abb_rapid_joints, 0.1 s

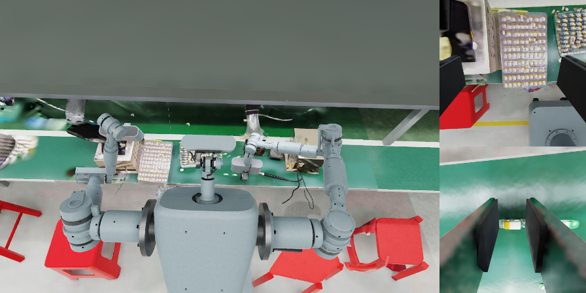R joints 27 76 -14 -78 76 69 -107, 431 -172 19, 0 1 -100, 8 100 1, 24. L joints -13 70 101 119 135 147 -35, 447 380 338, 32 0 -95, -2 -100 -1, 88. Camera -193 -29 1359, 52 0 -85, 3 -100 2
T_ROB_R: MoveAbsJ [27.5,75.5,-13.9,-78.4,75.6,68.7,-106.6], vmax, fine, tool0;
T_ROB_R: g_MoveTo 24.1;
T_ROB_L: MoveAbsJ [-12.9,70.2,101.2,118.8,135.2,147.3,-35.1], vmax, fine, tool0;
T_ROB_L: g_MoveTo 87.7;

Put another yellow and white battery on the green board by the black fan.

T_ROB_R: MoveAbsJ [27.8,75.4,-13.7,-78.8,75.8,69.0,-106.4], vmax, fine, tool0;
T_ROB_R: g_MoveTo 28.6;
T_ROB_L: MoveAbsJ [-12.6,70.0,100.9,119.0,135.1,147.2,-34.9], vmax, fine, tool0;
